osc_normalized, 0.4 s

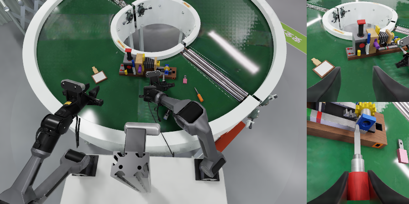R 434 -77 51, 68 -31 -67, -3 -92 40, 24. L 254 224 282, 89 -25 -38, -27 -96 1, 40. Camera -145 -39 921, 47 1 -88, 4 -100 1

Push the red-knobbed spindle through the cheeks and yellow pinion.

[0.006, 0.003, 0.002, 0.001, 0.001, 0.005, 1.00, 0.000, 0.000, 0.000, 0.000, 0.000, 0.000, 0.17]
